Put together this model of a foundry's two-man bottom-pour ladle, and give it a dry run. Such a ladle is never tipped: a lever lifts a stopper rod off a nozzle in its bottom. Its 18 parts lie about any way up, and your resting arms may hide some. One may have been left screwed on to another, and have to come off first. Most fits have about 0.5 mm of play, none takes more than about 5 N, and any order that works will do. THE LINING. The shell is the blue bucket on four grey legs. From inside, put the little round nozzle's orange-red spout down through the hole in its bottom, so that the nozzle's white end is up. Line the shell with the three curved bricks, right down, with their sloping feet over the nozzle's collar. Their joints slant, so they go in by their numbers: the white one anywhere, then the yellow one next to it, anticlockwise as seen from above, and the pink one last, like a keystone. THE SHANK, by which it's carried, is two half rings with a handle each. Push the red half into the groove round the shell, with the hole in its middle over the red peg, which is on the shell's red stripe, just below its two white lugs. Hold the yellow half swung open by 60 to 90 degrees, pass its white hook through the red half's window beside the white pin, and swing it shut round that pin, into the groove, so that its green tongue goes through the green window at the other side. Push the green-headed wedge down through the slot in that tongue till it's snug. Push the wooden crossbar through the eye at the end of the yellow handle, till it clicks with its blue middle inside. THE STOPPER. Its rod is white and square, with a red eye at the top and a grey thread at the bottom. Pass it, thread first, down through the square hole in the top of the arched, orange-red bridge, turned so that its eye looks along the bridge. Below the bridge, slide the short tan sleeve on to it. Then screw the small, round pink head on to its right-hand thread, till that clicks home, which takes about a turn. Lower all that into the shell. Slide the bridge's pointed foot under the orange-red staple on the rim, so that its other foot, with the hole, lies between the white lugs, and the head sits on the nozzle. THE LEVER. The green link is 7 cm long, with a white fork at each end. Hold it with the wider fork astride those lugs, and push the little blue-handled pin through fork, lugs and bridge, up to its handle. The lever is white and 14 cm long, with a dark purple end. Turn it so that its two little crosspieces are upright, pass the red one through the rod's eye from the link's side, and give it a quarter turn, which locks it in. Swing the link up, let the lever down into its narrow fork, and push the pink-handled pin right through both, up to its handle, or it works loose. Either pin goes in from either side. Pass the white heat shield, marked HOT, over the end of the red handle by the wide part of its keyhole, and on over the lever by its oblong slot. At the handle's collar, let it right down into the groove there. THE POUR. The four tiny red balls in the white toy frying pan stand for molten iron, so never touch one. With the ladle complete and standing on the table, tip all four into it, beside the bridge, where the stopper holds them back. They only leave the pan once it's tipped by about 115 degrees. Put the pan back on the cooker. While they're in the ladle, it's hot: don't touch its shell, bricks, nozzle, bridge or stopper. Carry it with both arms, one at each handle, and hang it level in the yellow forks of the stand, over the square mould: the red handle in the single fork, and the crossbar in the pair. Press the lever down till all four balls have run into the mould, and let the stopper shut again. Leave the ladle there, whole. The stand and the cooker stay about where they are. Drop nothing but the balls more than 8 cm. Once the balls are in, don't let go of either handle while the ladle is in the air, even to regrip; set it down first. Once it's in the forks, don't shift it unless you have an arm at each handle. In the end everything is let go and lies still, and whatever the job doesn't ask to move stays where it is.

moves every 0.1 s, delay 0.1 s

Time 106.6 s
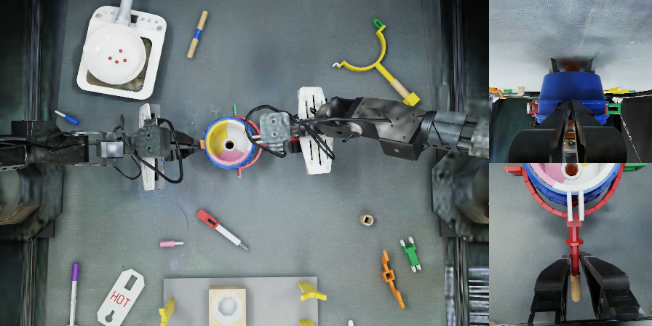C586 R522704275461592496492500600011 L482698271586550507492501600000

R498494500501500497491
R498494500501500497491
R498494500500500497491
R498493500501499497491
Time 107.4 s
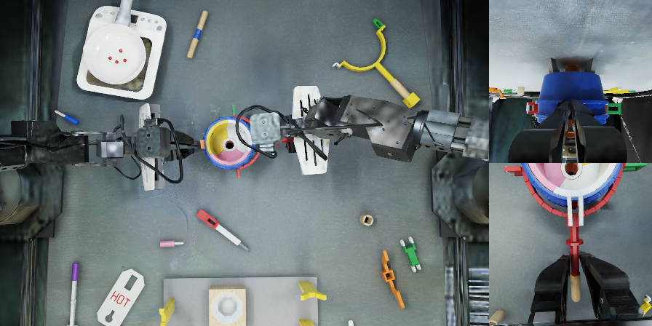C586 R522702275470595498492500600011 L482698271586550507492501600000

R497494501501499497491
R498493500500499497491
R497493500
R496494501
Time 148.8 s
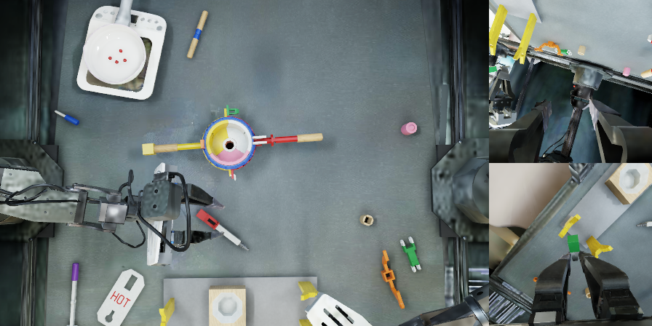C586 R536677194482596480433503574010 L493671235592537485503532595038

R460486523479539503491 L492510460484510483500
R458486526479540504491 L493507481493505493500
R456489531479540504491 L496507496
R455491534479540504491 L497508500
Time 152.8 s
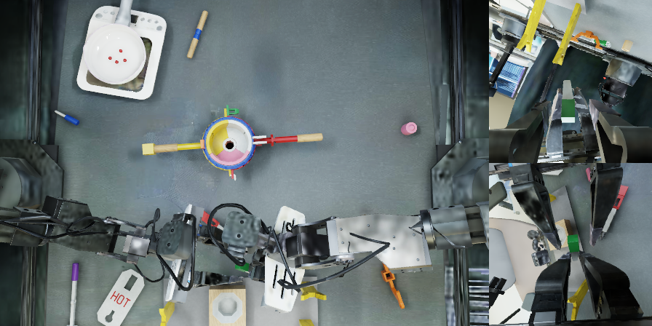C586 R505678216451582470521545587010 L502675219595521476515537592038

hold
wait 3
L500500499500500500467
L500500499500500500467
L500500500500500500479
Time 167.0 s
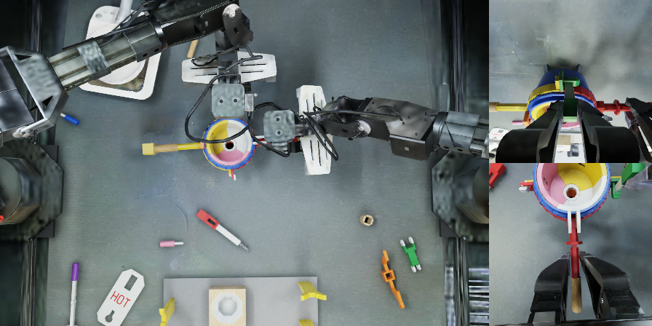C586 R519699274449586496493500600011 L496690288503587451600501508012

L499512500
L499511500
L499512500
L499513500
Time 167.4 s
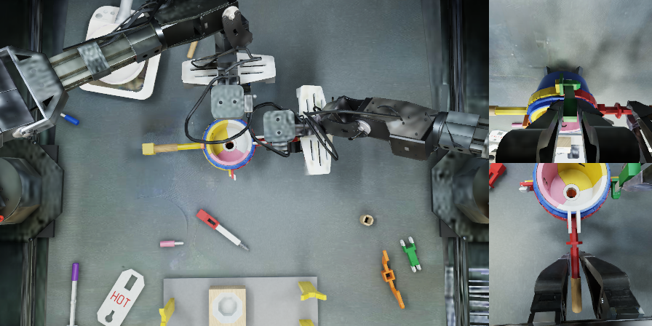C586 R519699274449586496493500600011 L496691288503587451600501508012

L499513500
L500511500
L500509500
L500509500
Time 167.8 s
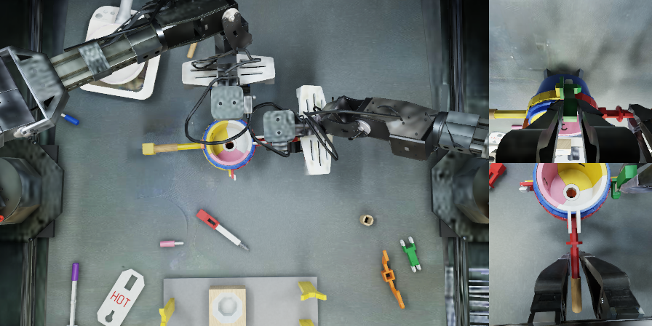C586 R519699274449586496493500600011 L496692288503587451600501508012

L500508500
L500508500
L500506499
L500503499
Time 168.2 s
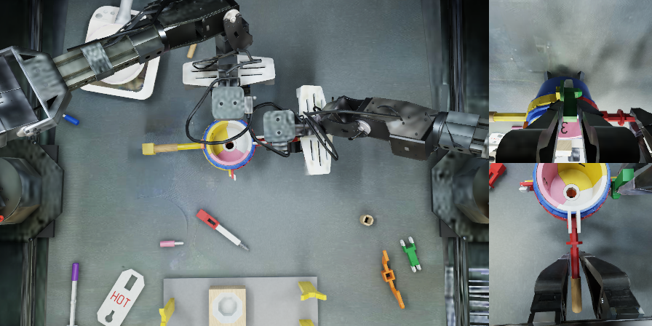C586 R519699274449586496493500600011 L496694288502587451600502508012

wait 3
L500503499
L500504500
L500504499
L500504499
L500500500
L500500500
hold
hold
R500500500500500500514 L500501500500500500514
R500500500500500500514 L500501500500500500508
R500500500500500500512 L500500500500500500505
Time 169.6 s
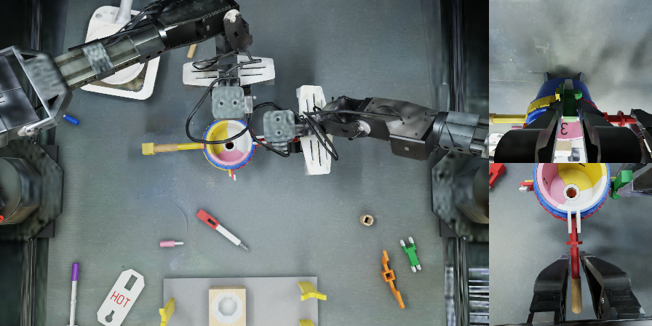C586 R519699274449586496493500600022 L496694288503587451600501508021

hold
R507489500 L499492505
R513478501 L499484510
R510469511503502504500 L497475522503500499515
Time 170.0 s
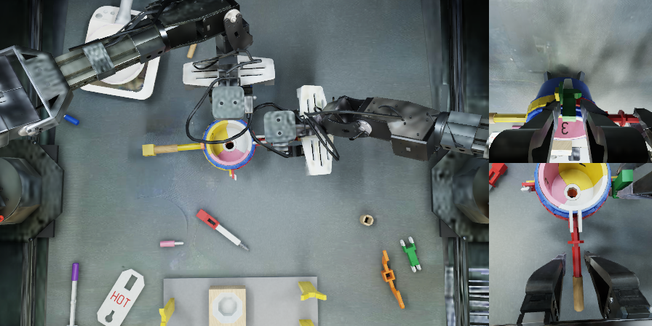C586 R520696274449586496491499600023 L496693287501587450600503506019

R505469523506505507500 L495469533506500498515
R485484542514508513500 L485485551514504495510
R468498555520510517500 L477502562521507493500
R460509564527510518500 L469514564526512493500
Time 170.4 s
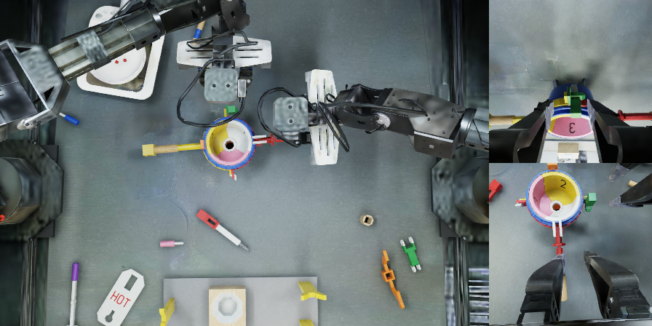C586 R515689285438577511499485599023 L492691300501592461600499499034

R460512568531511518500 L464521562527515495500
R467512571536512518500 L458523557528520497500
R473511571539514518500 L454524554528523498500
R485506546526510512500 L468512537519515499500
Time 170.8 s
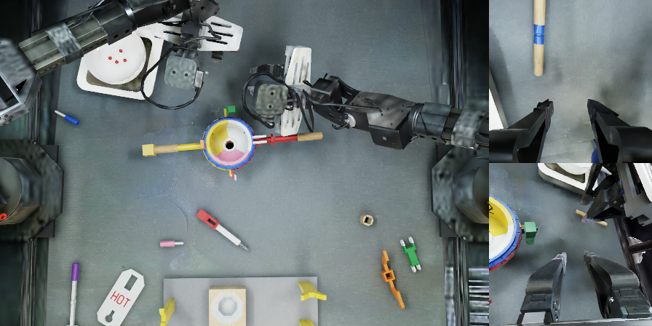C586 R502695309427550547518448584023 L478701318499600491596499473034

R494500521512505506500 L484501520510506499500
R498497505503501502500 L494494508504501499500
R500497501 L497493505
R500498499 L498493504
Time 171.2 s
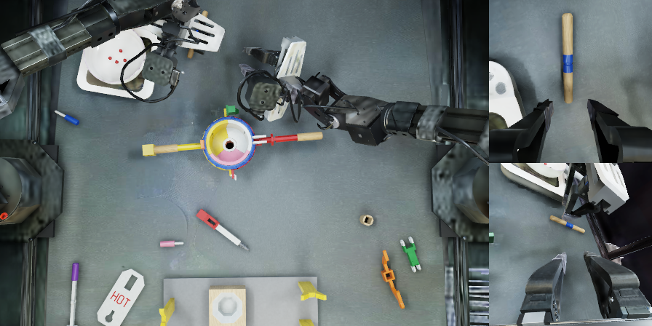C586 R500695314427542555524441577023 L475703322498600498595501468034

R500498499 L498493504
L498495504
L498497503
L499499502
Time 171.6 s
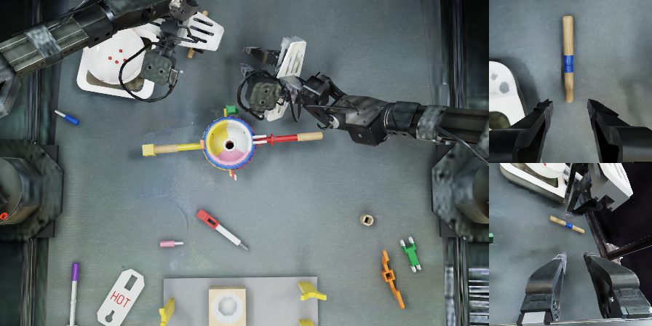C586 R500695314427541555525441577023 L474701323499600499595501467034

hold
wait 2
L499509500
L499517500
L500523499
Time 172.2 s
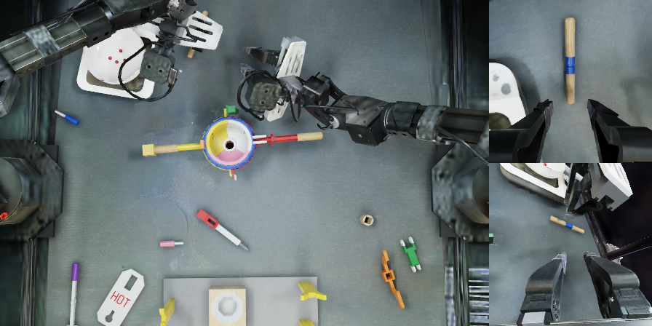C586 R500695314427541555525441577023 L474702323500600500595500468034

L500526499
L499523499
L499519499
L499517499
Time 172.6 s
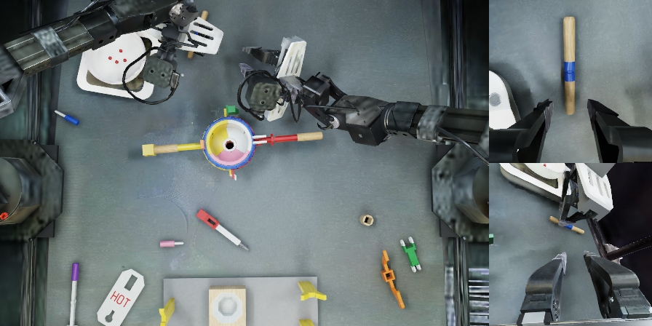C586 R500695314427541555525441577023 L474708323500600500595500468034

L499516499
L499513499
L499510499
L499507499
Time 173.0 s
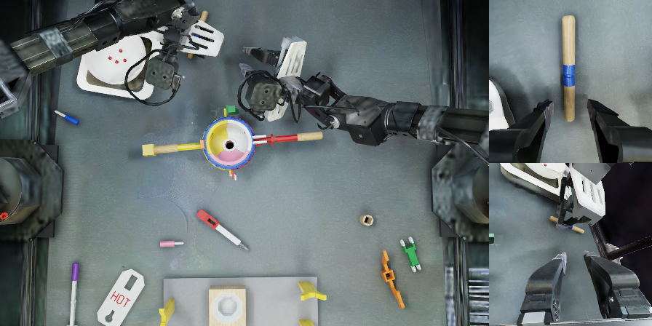C586 R500695314427541555525441577023 L475711323500600500595500468034

L498507498
L498507498
L499505499
L499503499
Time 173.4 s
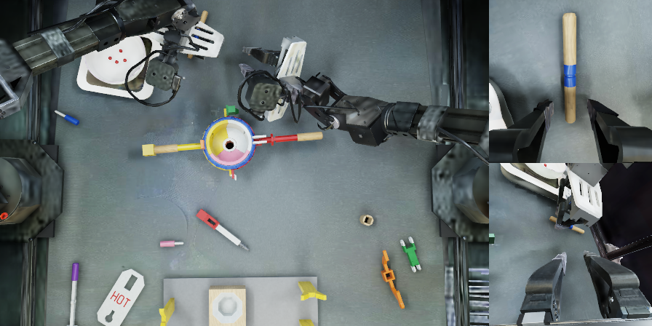C586 R500695314427541555525441577023 L474712323500600500595500468034

hold
hold
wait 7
L501500500500500500465
L501500500500500500465
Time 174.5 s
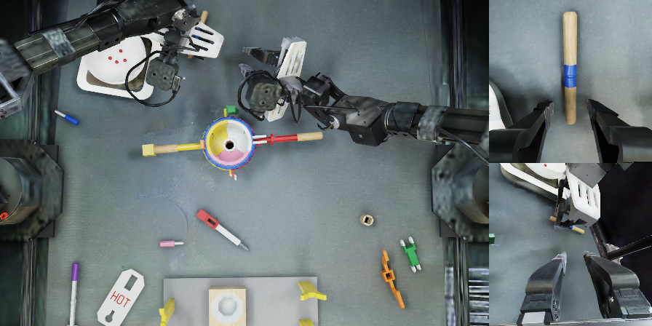C586 R500695314427541555525441577023 L474712323499600500595500468021

L500500500500500500479
L500500500500500500491
L500500500500500500491
L500500500500500500491
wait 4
R488482489496496502508 L500484500
R477466478492491504508 L499468500
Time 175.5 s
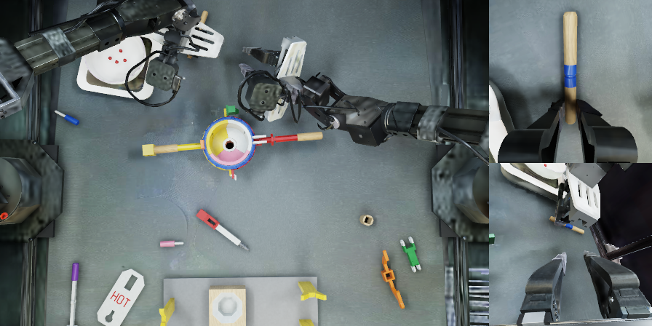C586 R500694313427542553524443578027 L474712323499600499595501468010

R465456467487488504500 L488448497503504505491
R460456461484488502500 L479434496507509509491
R459462456479489499500 L468430493509510513491
R459467451476490497500 L463431489510509515491
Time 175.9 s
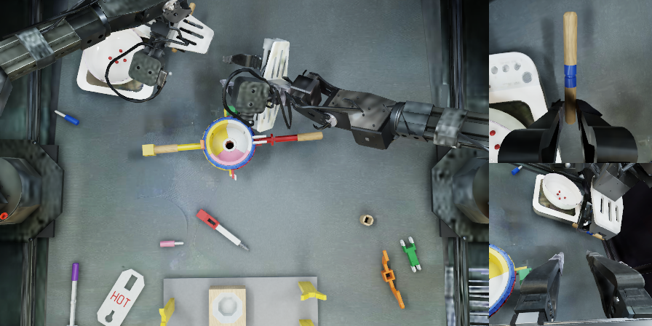C586 R488681300420550534513460590031 L465694321487599503592513463010

R462474447474491494500 L458432489512504515491
R464479445475490490500 L454435488513499515491
R468501446480490480500 L451438487515492514491
R471520448483490473500 L449441487516487513491
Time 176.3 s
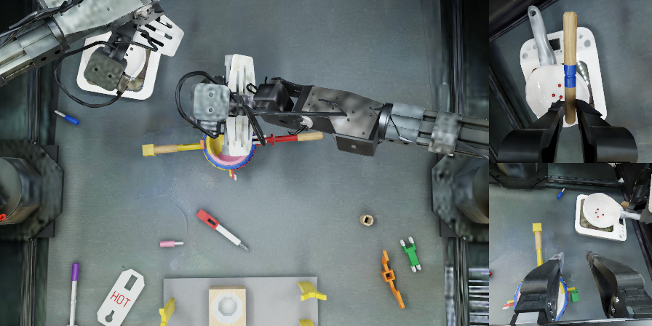C586 R476675281425566508501490599031 L450672318469594517588535467010

R478542463490493472500 L448443486519481510491
R483555477495495475500 L446445485521476507491
R490540491498498485500 L447449484524471504491
R494517499500499494500 L448454483526468501491
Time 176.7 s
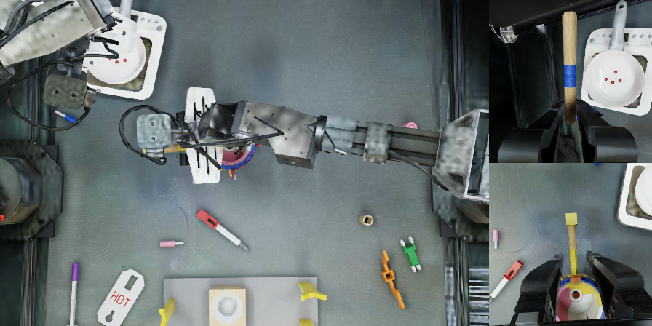C586 R471691269449586496493500600031 L431652312454585527588546504010

R496501502 L454463484526466498491
R496498503 L459469485527466496491
R496499503 L466478487526466493491
R496499503 L471483488527467492491
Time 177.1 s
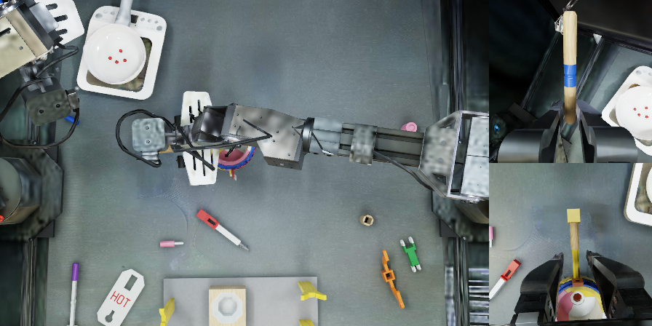C586 R471692270450586496493500600031 L416640306445577532577531556010

R497498502 L477489490527467490491
R499499502 L481493491526467489491
L486498492526468487491
L489503494526468486491
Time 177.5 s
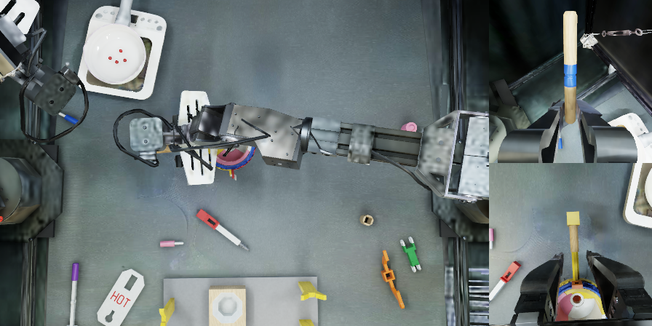C586 R470691270449586497493500600031 L409637303443575533551501586010

L495508495525468485491
L499511497524468484491
L505517499523468483491
L509521500522468482491
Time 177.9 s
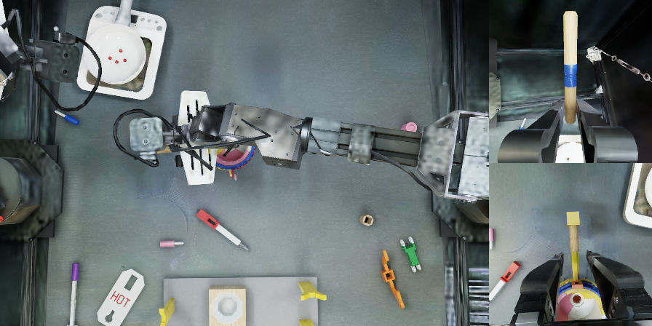C586 R470691270449586497493500600031 L406640300444576534503461592010

L515527500520467480491
L520532501519467478491
L527540502515466478491
L532545502512465477491
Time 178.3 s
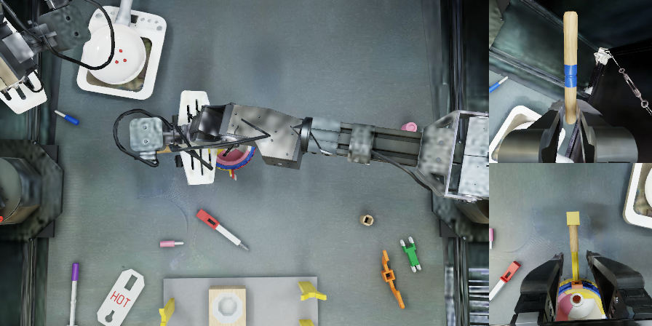C586 R470691270449586497493500600031 L411649300451581532460446574010

L540551502508464476491
L546554501505464475491
L551557500500466476491
L554558499497468476491
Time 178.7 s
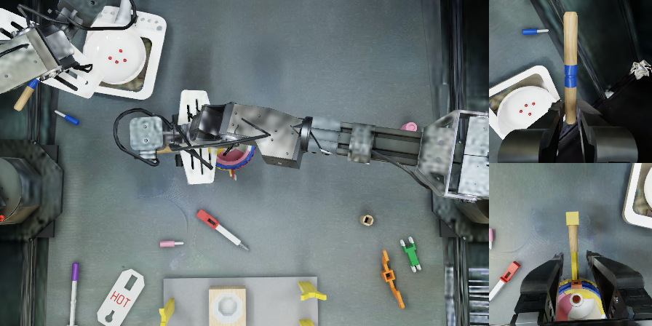C586 R470691270449586497493500600031 L425666300465591522419458541010

L556557500494469477491
L557556500492471478491
L553551502492474481491
L548545503492477483491
